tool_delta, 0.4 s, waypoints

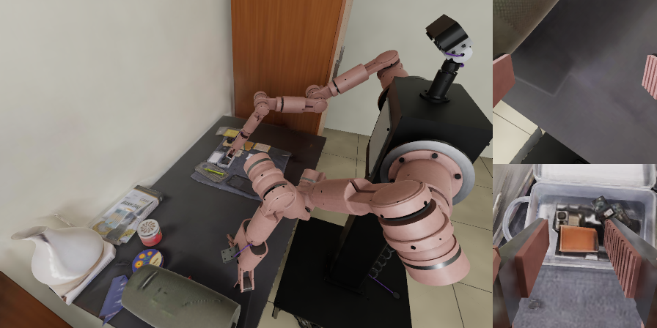R -94 724 945, -48 86 13, 26 0 96, 40. L -36 629 325, -29 95 9, -28 -17 95, 81. Camera 759, 0 63 78, 100 0 0

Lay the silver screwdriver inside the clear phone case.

R459552365503502495503 L500500500
